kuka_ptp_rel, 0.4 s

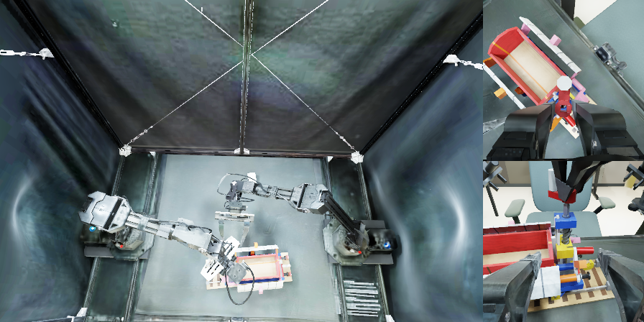R joints -20 42 -16 76 101 -121, -45 28 181, -99 5 -13, 4 100 3, 62. L joints -14 4 2 -10 61 28, -137 33 222, -24 -33 -91, -78 63 -3, 18. Camera -229 15 1235, 45 -1 -89, 2 -100 2

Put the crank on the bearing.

L: PTP_REL {A1 -0.07, A2 0.03, A3 0.99, A4 -0.04, A5 -0.95, A6 0.12}
L: GRIP(0.0)
